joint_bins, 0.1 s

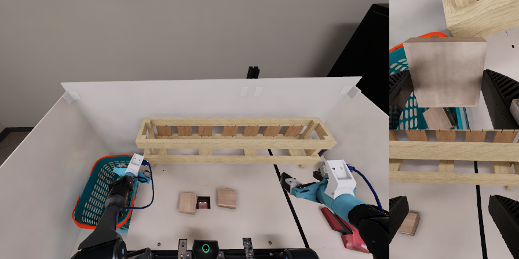R joints -1 40 -68 1 70 0, 203 -276 495, 79 4 -61, 4 -100 -1, 95. L joints 13 78 -41 -15 14 47, 359 366 270, 68 13 -72, -20 -92 -35, 77. Camera -49 71 1009, 67 1 -74, -1 -100 -2

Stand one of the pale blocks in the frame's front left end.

128 128 128 128 128 128 255 117 125 139 134 108 108 96
